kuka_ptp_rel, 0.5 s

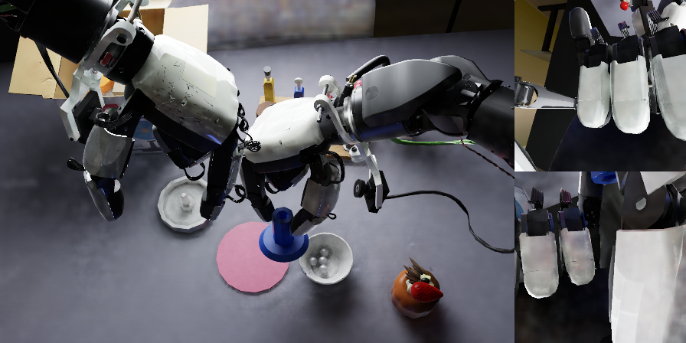R joints -15 -79 81 66 -40 -116, 387 12 120, -77 37 -53, -50 -86 13, 22, tips 40 95 67, 43 47 72, 22 73 5, 37 71 -9, 48 71 -25. L joints -17 -71 83 138 -84 -79, 344 115 263, -88 4 -46, 14 -93 -35, 69, tips 42 -119 73, 42 -26 77, 22 -72 11, 34 -72 -3, 47 -70 -18. Camera 136 -7 712, 47 7 -88, 1 -100 -8

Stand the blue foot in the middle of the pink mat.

R: PTP_REL {A1 -2.35, A2 -9.80, A3 9.41, A4 3.99, A5 -9.57, A6 -20.79}
R: GRIP(7.8)
L: GRIP(74.8)
